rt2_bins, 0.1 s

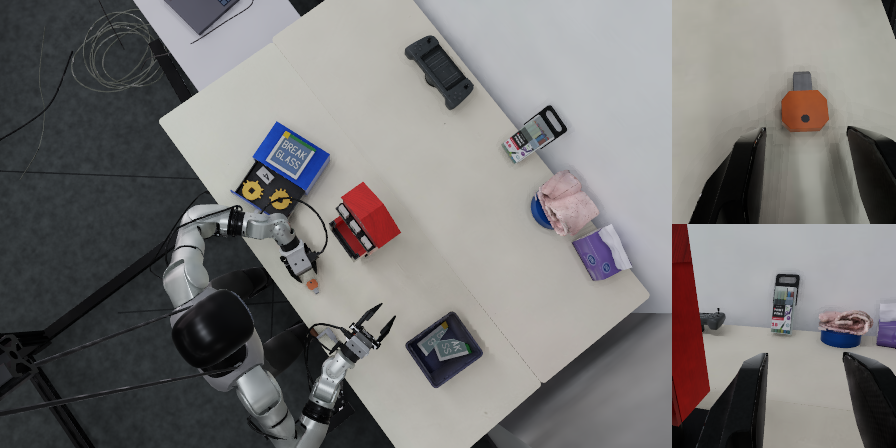R 314 -176 201, 97 20 15, 20 -98 1, 34. L 221 15 31, -11 -76 -64, -99 13 2, 39. Camera 229 -99 1504, 9 12 -99, 80 -60 0

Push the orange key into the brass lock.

0 128 128 128 128 128 128 151 128 126 127 129 128 128 130
